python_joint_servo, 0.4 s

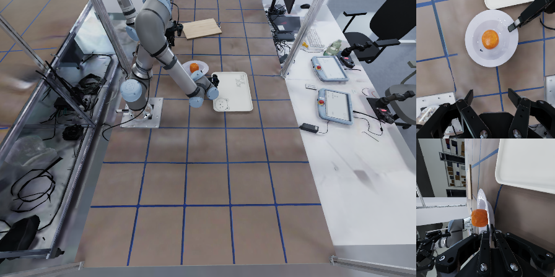R joints 82 -65 125 -100 -35 -55, 369 -71 50, -33 87 -37, 13 -35 -93, 4. L joints -129 -74 -128 -68 90 -31, 186 53 176, 0 0 -100, -14 -99 0, 81. Camera 420 -1115 1005, 2 48 -88, 100 -1 2
right.servo_j([1.426, -1.138, 2.177, -1.748, -0.614, -0.968])
right.gripper.move(0.004)
left.servo_j([-2.256, -1.291, -2.241, -1.194, 1.575, -0.550])
left.gripper.move(0.081)

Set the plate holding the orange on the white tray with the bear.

right.servo_j([1.365, -1.120, 2.012, -1.258, -0.573, -1.269])
right.gripper.move(0.000)
